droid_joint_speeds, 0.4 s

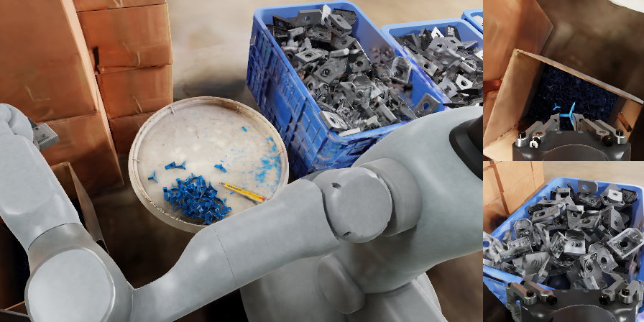R joints -133 50 111 123 52 -35 -52, 296 -447 204, 72 33 -61, 40 -92 -2, 97. L joints 121 -9 -87 -74 4 12 77, 323 723 58, 11 10 -99, -82 -55 -15, 18. Camera -125 468 811, 48 -28 -83, -31 -94 14

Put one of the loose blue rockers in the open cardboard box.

[0.00, 0.00, 0.00, 0.00, 0.00, 0.00, 0.00, 0.00, -0.15, -0.08, 0.11, 0.20, 0.18, -0.06, 0.03, 1.00]
